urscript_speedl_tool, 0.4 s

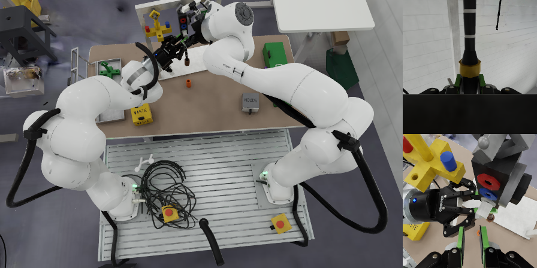R -62 771 694, -54 75 39, 70 15 70, 24. L -87 818 760, 74 -21 64, -65 0 76, 26. Camera 1127, -1 94 34, 100 1 0

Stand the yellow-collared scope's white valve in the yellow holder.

speedl(in_tool([0.001, -0.001, 0.000, 0.00, 0.01, -1.93]), a=5) # right
rq_move(183) # right
speedl(in_tool([0.000, 0.000, 0.000, 0.00, 0.00, 0.00]), a=5) # left
rq_move(255) # left
